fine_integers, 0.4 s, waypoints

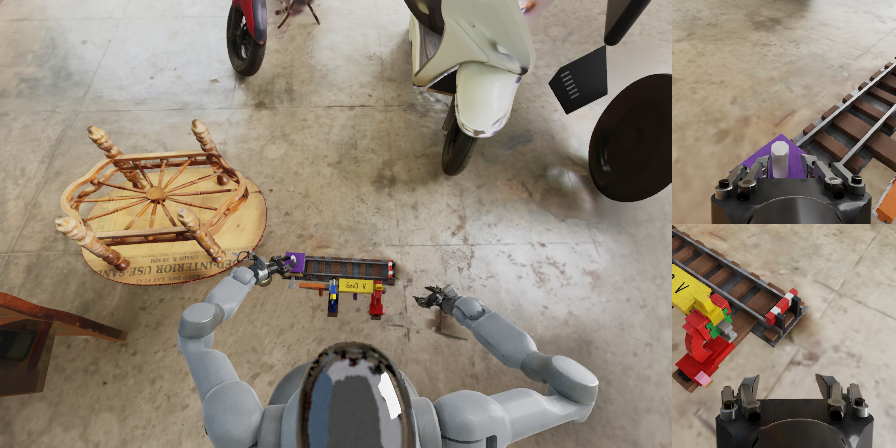R 463 -315 151, 47 33 -82, 57 -82 0, 64. L 621 221 114, 53 -55 -65, -72 -70 0, 34. Camera 46 17 1541, 47 1 -88, 0 -100 -1
46259,-31487,15115,-27065,-8476,-8450,6388,62090,22078,11358,23831,-10042,11014,3351

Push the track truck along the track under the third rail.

46257,-31487,15114,-27074,-8469,-8429,6445,62149,21869,11172,23799,-10023,11030,3398
